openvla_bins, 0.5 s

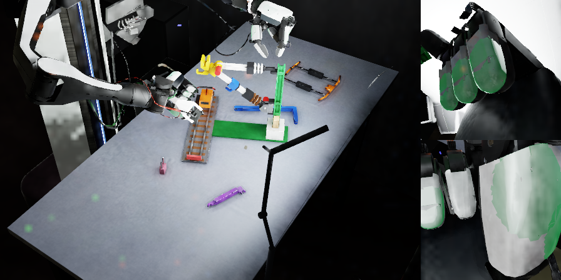R -58 -84 1488, 25 69 68, 11 68 -72, 12, tips 34 91 71, 35 53 75, 22 75 8, 38 73 -4, 53 71 -16. L 180 -252 1429, -11 97 -20, 92 2 -40, 23, tips 27 -98 78, 26 -48 80, 19 -74 16, 36 -73 4, 52 -73 -7. Camera 1044, 0 -71 -70

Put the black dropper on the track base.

102 103 156 133 104 108 5 128 128 128 128 128 128 128 128 128 128 128 128 128 128 128 128 128 128 128 128 128 78 128 128 128 128 128 128 128 128 128 128 128 128 128 128 128
